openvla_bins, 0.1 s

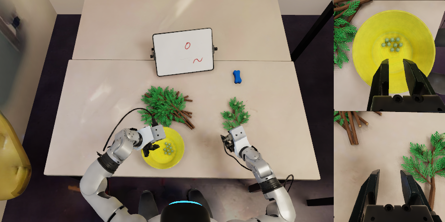R 243 98 978, -37 -45 82, 89 -42 18, 32. L -38 125 910, 51 20 84, 31 86 -40, 22. Camera 1008, -1 -40 -92

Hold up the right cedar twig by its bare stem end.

139 132 126 127 131 134 103 128 128 128 128 128 128 70
